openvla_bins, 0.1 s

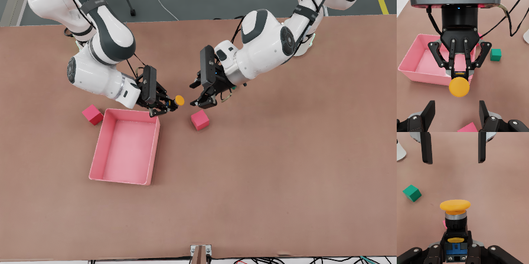R -101 -98 882, 70 21 68, 3 94 -33, 29. L -19 -126 812, -68 26 69, -3 -94 33, 65. Camera 1054, -2 -33 -94

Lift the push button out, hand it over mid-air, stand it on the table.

128 128 128 128 128 128 1 128 128 128 128 128 128 186
